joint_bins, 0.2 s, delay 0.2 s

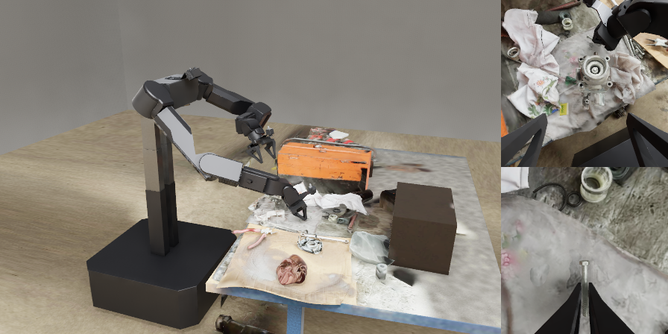R joints -48 6 40 -33 -29 18 42, 630 -90 23, 43 30 -85, 56 -83 -1, 7. L joints 58 -29 -86 120 53 64 -57, 422 46 215, 58 -27 -76, -42 -91 0, 84. Camera 985 -1733 855, -32 88 -34, 94 34 0

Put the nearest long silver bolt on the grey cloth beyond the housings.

127 127 128 131 128 128 126 0 128 128 128 128 128 128 128 217
